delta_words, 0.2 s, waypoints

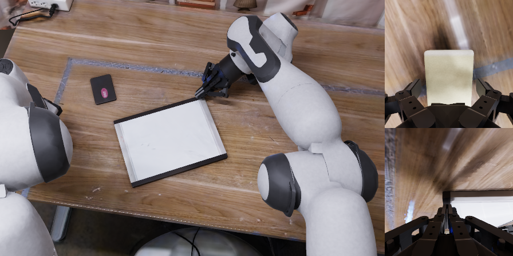R 27 1094 660, -68 69 -24, 32 -1 -95, 1. L -426 1108 531, 0 100 0, -46 0 -89, 85. Camera 1131, 0 90 45, 100 0 0

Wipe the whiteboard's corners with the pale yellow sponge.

R down 1 away 2 tipaway 1 close 1 L down 5 tipaway 0 close 4
